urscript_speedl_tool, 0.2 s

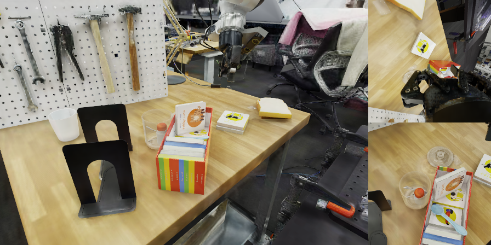R 135 234 674, -10 81 -58, 14 -57 -81, 68. Camera 382, -1 49 87, 100 1 0

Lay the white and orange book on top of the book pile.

speedl(in_tool([-0.131, 0.057, 0.034, 0.40, 0.26, -0.50]), a=5)
rq_move(59)
